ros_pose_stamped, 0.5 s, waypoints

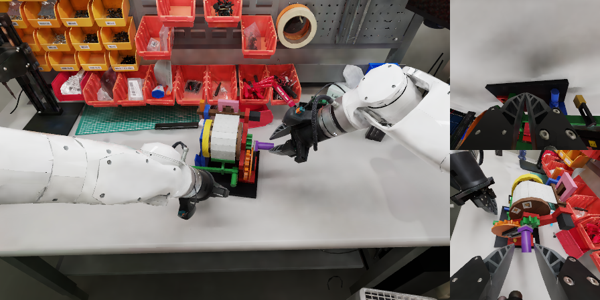R 578 -43 160, 22 64 -74, 97 -4 26, 34. L 501 113 50, 49 -26 -84, 31 95 -11, 0. Camera 85 38 672, 67 7 -74, 10 -99 0
right_pose: {position: {x: 0.5776, y: -0.0433, z: 0.1599}, orientation: {x: -0.641, y: -0.677, z: -0.330, w: 0.148}}
right_gripper: {position: 0.0339}
left_pose: {position: {x: 0.5012, y: 0.1134, z: 0.0495}, orientation: {x: 0.134, y: 0.949, z: -0.097, w: 0.270}}
left_gripper: {position: 0.0000}

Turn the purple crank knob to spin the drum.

right_pose: {position: {x: 0.5730, y: -0.0591, z: 0.1839}, orientation: {x: -0.640, y: -0.675, z: -0.335, w: 0.147}}
right_gripper: {position: 0.0336}
left_pose: {position: {x: 0.4989, y: 0.1154, z: 0.0543}, orientation: {x: 0.132, y: 0.949, z: -0.098, w: 0.270}}
